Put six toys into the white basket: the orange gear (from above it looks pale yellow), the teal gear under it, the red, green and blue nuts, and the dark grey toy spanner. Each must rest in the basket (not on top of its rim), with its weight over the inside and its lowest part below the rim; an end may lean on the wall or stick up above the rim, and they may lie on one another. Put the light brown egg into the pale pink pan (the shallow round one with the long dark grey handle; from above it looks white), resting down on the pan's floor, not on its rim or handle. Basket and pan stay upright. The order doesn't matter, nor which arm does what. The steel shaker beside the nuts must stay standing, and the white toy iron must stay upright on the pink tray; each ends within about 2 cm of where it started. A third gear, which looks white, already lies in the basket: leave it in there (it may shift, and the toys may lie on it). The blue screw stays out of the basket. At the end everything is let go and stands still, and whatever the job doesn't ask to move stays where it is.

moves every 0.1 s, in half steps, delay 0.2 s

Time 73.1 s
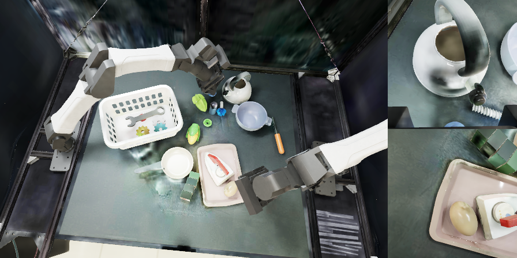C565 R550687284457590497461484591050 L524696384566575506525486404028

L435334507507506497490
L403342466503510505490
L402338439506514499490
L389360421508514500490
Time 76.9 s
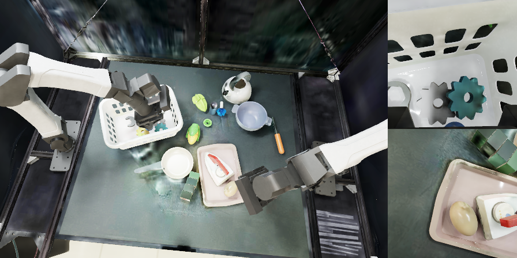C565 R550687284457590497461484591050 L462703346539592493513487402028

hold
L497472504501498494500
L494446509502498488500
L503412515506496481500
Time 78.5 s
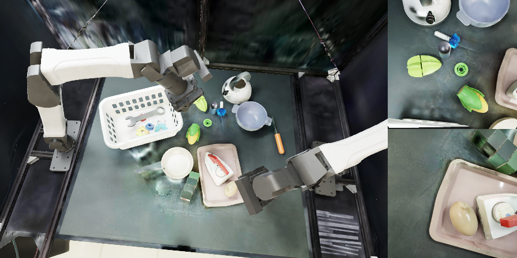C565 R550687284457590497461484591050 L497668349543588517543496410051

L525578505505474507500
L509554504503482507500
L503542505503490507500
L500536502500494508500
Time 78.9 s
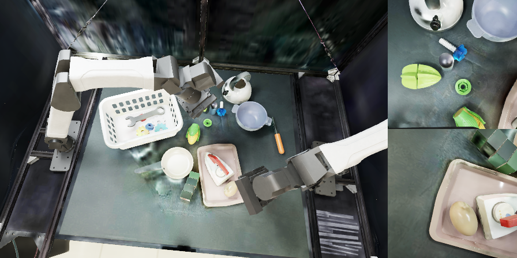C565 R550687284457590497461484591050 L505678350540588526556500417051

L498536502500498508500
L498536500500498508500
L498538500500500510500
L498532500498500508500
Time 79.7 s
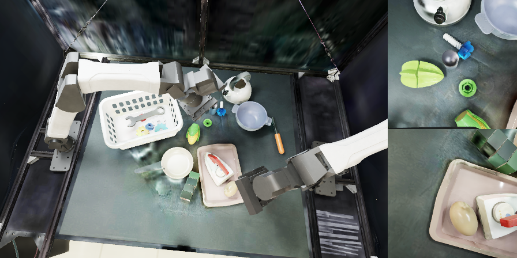C565 R550687284457590497461484591050 L505683350536589528559502419051

L502496498
hold
L502496500
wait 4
L510508500
L518520502
R487502504499498504500 L534546503501500496500
R472506507501496506500 L546568505
R456510507504486509500 L548582506501500496500
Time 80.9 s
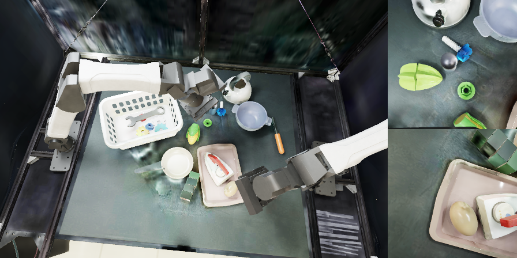C565 R550687283456590497461484591050 L507684350538588529559501419051

R445520511508478510500 L548586504501500496500
R435518509510474510500 L540570504
R429510506512472511500 L526564501500500500500
R456528507512478502500 L518552504
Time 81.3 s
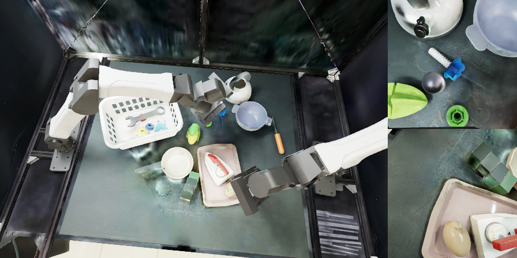C565 R543687283449586494458482589050 L515694352542586529559499419051

R474544509511484498500 L511540504
R493546507510490492500 L502532502499500504500
R507550505509494487500 L495534503499500506500
R511540506509496487500 L491534502498500508500
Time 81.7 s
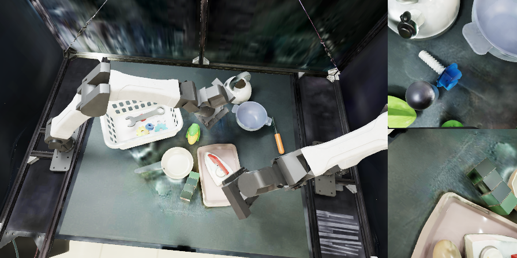C565 R535691283447584492449476583050 L519703352543585529559498419051

R509530506506496491500 L493526503499500506500
R507520505505498493500 L495518503
R507520505504498493500 L495514503
R507520505503498495500 L495514503
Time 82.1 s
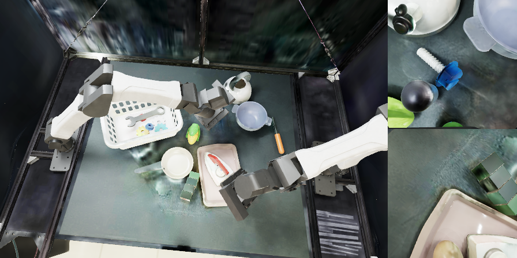C565 R536695284449586493447476581050 L519705352542586529559499419051

R507518504503498495500 L495514503
R505516503503498495500 L496514501
R504510503 L496510501
R502506502 L498504502
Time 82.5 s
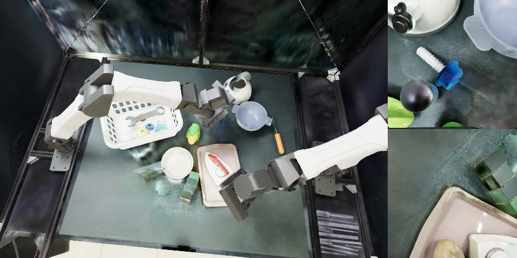C565 R536696284451587493446476581050 L519706352541586529559499419051

hold
hold
R496506499
R492512498
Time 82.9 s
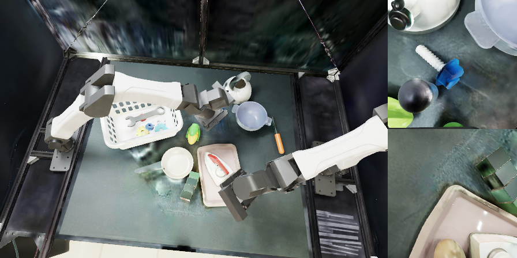C565 R536697284452587494446476580050 L519707352541586529559499419051

R486516497500502498500
R484514497
R484504497
R484496497499502504500
R486496497499500504500
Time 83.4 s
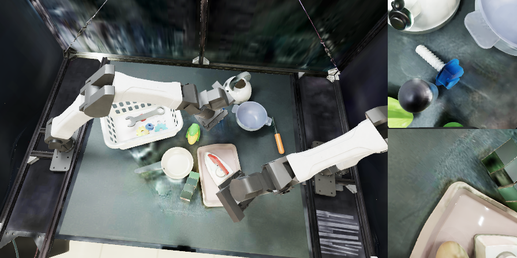C565 R537701284455589495445477580050 L519707352541586529559499419051

R490502498500500502500
R494506499500500500500
R496504499
R494500499
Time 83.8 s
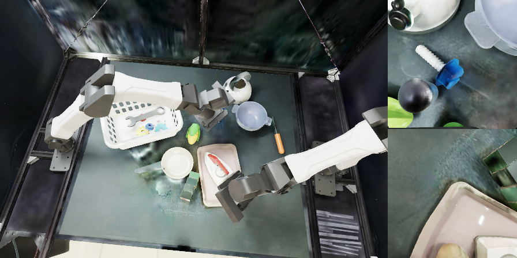C565 R536702284455589495444477580050 L519707352541586529559499419051

R494500499
R496500499
R496500499
hold
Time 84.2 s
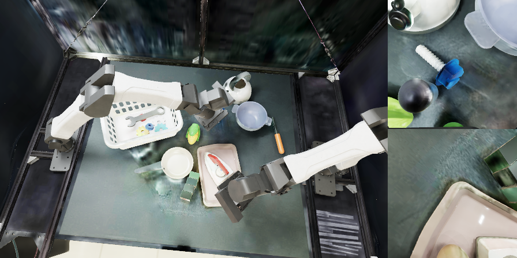C565 R536703284455589495444477580050 L519707352541586529559499419051

hold
hold
R498498500500502500495 L500500500500500500495
R498498500500502500495 L500500500500500500495
R498498500500500500489 L500500500500500500489
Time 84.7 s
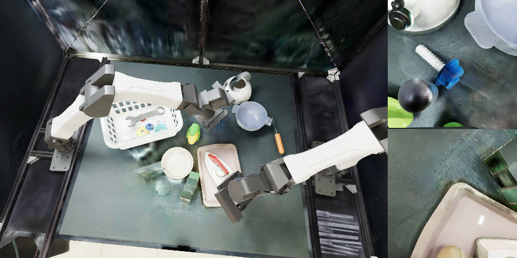C565 R536703284455589495445477580050 L519707352541586529559499419051

R498498500500502500489 L500500500500500500489
R498498500498502500489 L500500500500500500489
R498496500500500500489 L500500500500500500489
R498496500500500500489 L500500500500500500489
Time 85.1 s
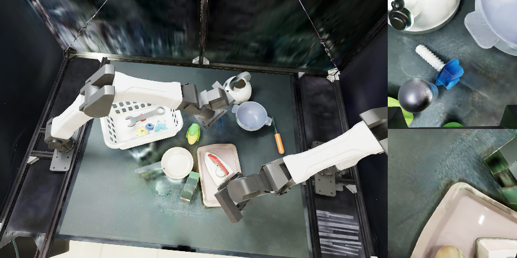C565 R536703284455589495444477580039 L519707352541586529559499419033

R498496500500500500495 L500500500500500500489
R496496499500500500495 L500500500500500500489
R496496499500500500495 L500500500500500500495
R496496499500500500505 L500500500500500500495
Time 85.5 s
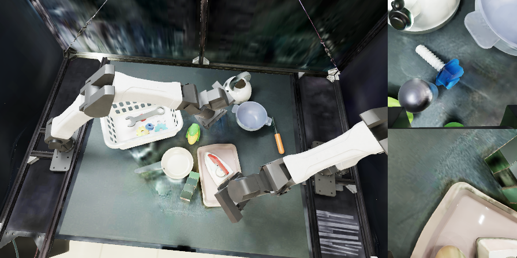C565 R536703284455589495444477580038 L519707352541586529559499419030

R502472488499500506500 L507446493502500488495
R506446479498498512500 L516390489505500476505
R518430471497498514500 L511362486503500474500
R522420462494500517500 L507334483504500472500
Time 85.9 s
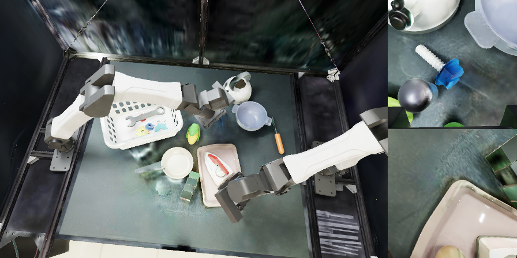C565 R537703284457590495444477580039 L518706352541586529559499419031

R510396461492504521500 L482306490504496478500
R497378467487508522500 L459294500503492486500
R437392498487514516500 L433314511504488489500
R391418525488518508500 L415332518507486485500
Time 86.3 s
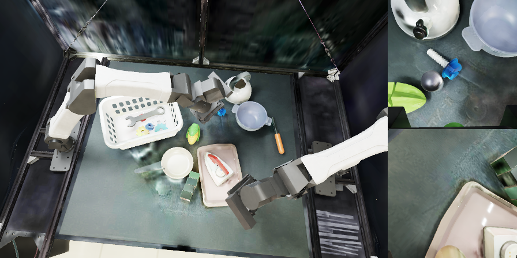C565 R542692279455589493443477579039 L513690350542586529558499419031

R369458553491518494500 L386366518507484483500
R376494571494514480500 L363404519509482487500
R381512574493508484500 L366458518508482489500
R375514573489506496500 L376492516508484489500
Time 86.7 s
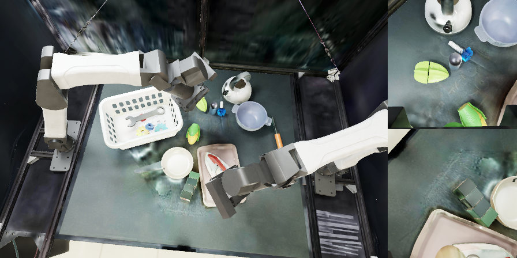C565 R525680285453588495454480586039 L497669350542586531561499421031

R381522572488504500500 L394538519505484493500
R385532573488504500500 L409568525505484495500
R398538559489502502500 L433584527507486495500
R407538547491500504500 L446590526507488497500
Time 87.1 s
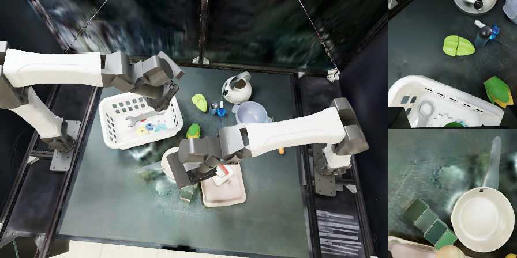C565 R504684299458591495461487591039 L477673352542584535565499424031

R432538525493498505500 L465590522504490501500
R447540510495498507500 L476592520501492506500
R476548497496496501500 L493566517501496506500
R496554491496496497500 L498552512503498507500
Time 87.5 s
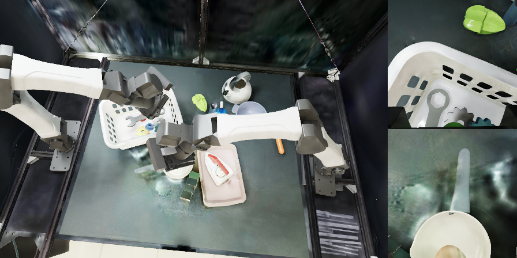C565 R490691308457590492464491593039 L468692355539584537569500428031

R502540492 L502520509
R507528495 L506500509
R511526496499496494500 L504492509
R511526496499498494500 L505492507
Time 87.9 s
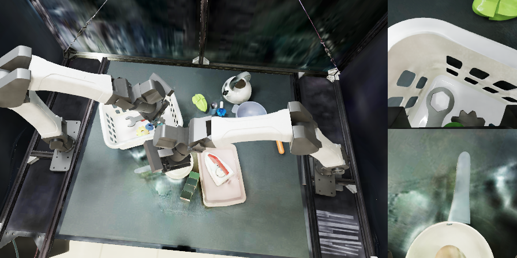C565 R487696307456589491464492593039 L467701356535586537570502428031

R509526496501498494500 L505492507
R509524496501498494500 L505494507
R509522498 L503494507
R507516497 L501494504
R503506496 L502496502
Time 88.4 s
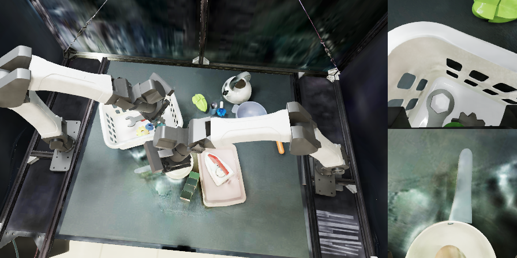C565 R488697307457590491464492593039 L468700356536586537570502428031

L502496502
L502496500
L502496500
L502496500
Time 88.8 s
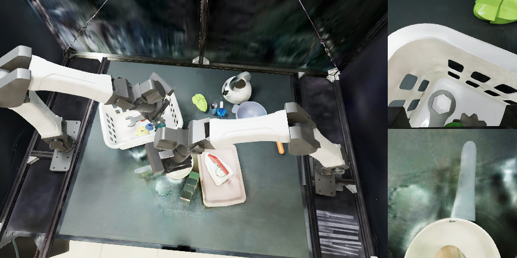C565 R489699307459591491463493593039 L467700357535585538570503428031

L502496500
L502496500
L502496500
L502496500
L502496500
R500498502500500502518 L502496500498500498514
R500498502500500502518 L502496500498500498514
R502498500500500500512 L502496500498500498509
R502494500 L502496498
R504442503500500508500 L502470492502502492500
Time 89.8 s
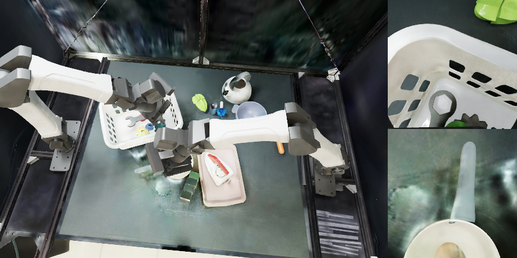C565 R489700307458590491463492593058 L467700357535585538570503429046

R507392504501500516500 L501444486503504486500
R509380504500500518500 L499422484504504482500
R503376505500500522500 L497420483504502482500
R497372505495500525500 L504410491503502486500
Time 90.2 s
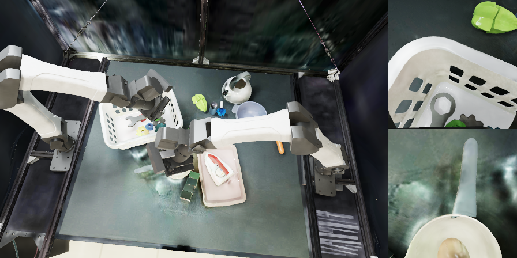C565 R490696307458590491463492593056 L468694357540582540570500429045

R497374505493500525500 L512392502500500490500
R497368505489498526500 L521398508499498494500
R493350505486498530500 L527412509497500495500
R491346502485498532500 L511458504494500509500
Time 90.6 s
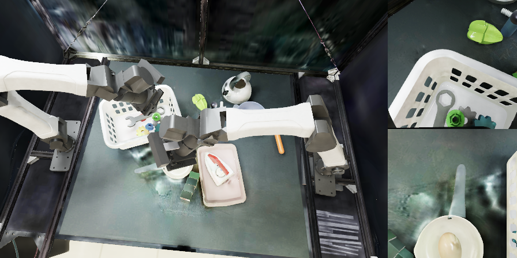C565 R490681307450586490463490593056 L466680356544580540570498428045

R492350498487498532500 L502492500489500522500
R491442494489498512500 L505512497492502519500
R489530492491498492500 L509516498494502511500
R493550495492498488500 L509508498497502505500
